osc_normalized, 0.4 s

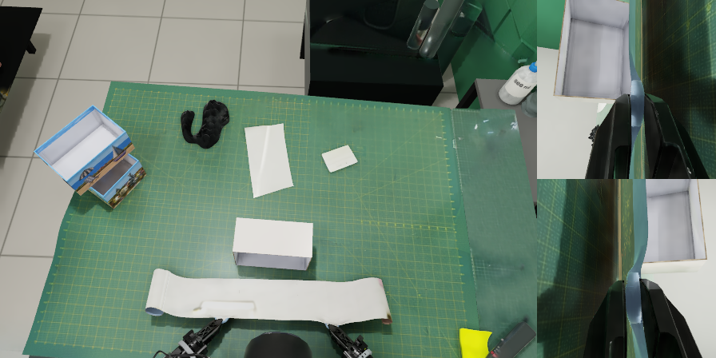R 178 -133 57, 68 70 -22, 30 1 95, 9. L 167 155 60, 73 -65 -22, -30 -1 -95, 9. Camera 52 38 1151, 44 2 -90, 8 -100 2

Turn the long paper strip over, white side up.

[-0.020, -0.002, -0.033, -0.009, 0.170, -0.022, 1.00, -0.018, -0.003, -0.036, -0.001, 0.165, 0.023, 1.00]
